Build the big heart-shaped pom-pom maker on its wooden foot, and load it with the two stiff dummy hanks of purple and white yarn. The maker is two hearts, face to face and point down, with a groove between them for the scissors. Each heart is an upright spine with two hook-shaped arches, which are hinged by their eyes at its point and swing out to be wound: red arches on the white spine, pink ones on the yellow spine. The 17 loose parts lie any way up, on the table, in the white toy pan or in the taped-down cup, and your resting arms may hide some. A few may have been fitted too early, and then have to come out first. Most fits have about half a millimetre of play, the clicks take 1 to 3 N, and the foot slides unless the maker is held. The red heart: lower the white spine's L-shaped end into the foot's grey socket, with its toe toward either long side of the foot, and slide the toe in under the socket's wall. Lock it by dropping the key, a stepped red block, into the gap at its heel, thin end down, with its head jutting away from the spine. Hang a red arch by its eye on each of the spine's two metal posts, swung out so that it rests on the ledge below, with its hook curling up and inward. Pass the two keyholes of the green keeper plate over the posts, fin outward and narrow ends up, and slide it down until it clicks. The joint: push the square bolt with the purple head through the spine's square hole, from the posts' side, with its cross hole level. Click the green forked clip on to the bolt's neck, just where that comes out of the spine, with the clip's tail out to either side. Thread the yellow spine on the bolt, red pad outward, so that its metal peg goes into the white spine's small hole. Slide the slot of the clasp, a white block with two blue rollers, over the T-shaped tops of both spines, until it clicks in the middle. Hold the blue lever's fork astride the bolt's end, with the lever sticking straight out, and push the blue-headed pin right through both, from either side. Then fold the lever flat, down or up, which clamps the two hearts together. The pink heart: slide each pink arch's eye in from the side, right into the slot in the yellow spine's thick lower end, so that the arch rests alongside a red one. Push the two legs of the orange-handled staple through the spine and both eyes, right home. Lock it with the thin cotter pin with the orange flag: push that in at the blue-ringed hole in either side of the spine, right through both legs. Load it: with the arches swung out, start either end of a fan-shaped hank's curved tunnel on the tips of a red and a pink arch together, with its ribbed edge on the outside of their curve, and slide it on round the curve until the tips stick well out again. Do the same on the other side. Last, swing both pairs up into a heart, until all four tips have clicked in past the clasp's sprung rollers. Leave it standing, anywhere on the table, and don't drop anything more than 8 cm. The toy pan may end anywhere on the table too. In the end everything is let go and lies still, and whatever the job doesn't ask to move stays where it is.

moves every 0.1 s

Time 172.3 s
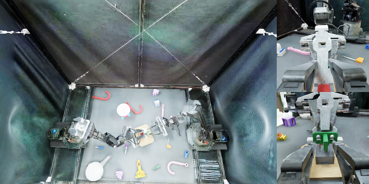C564 R523792309407501462462503593029 L519784308593513535465499594017

R498498500
R499497500
R499497501
R499497500
R499497500
R499497500
R499497501
R499497501
R499497501
R499497501
R499497500
R499497501
R499497501
R499497501
R499497501
